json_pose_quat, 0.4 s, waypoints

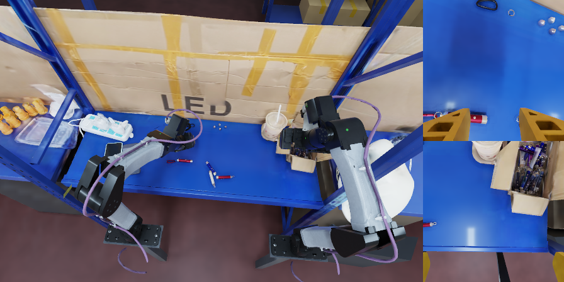R 273 -253 313, 44 1 -90, 0 -100 -1, 93. L 362 153 123, 55 -17 -82, 17 -94 30, 34. Camera -158 23 967, 53 2 -85, 7 -100 2
{"right": {"position": [0.273, -0.253, 0.313], "rotation": [0.005, -0.974, 0.003, -0.227], "gripper": 0.093}, "left": {"position": [0.362, 0.153, 0.123], "rotation": [0.125, 0.946, 0.124, 0.273], "gripper": 0.034}}

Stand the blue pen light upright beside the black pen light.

{"left": {"position": [0.337, 0.081, 0.113], "rotation": [0.129, 0.962, 0.241, -0.018], "gripper": 0.032}}
